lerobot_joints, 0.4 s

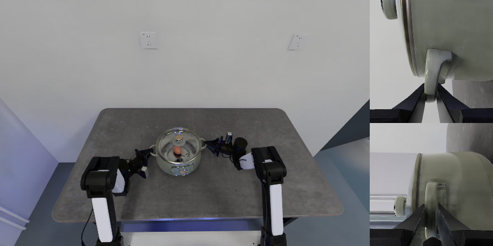R joints 7 130 66 68 -62 92, 474 -87 117, 35 94 -1, -1 0 -100, 12. L joints 1 115 31 85 41 89, 424 203 117, 78 -62 -1, -2 0 -100, 12. Camera -120 52 884, 70 -3 -72, -2 -100 2
{"right_j1.pos": 7.4, "right_j2.pos": 130.1, "right_j3.pos": 65.6, "right_j4.pos": 68.2, "right_j5.pos": -62.3, "right_j6.pos": 91.9, "right_grip.pos": 13, "left_j1.pos": 1.0, "left_j2.pos": 114.9, "left_j3.pos": 31.5, "left_j4.pos": 85.2, "left_j5.pos": 40.6, "left_j6.pos": 89.4, "left_grip.pos": 13}

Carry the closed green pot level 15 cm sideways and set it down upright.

{"right_j1.pos": 9.8, "right_j2.pos": 120.5, "right_j3.pos": 68.2, "right_j4.pos": 62.0, "right_j5.pos": -60.1, "right_j6.pos": 91.7, "right_grip.pos": 0, "left_j1.pos": 4.3, "left_j2.pos": 100.7, "left_j3.pos": 33.8, "left_j4.pos": 76.2, "left_j5.pos": 43.7, "left_j6.pos": 89.3, "left_grip.pos": 0}
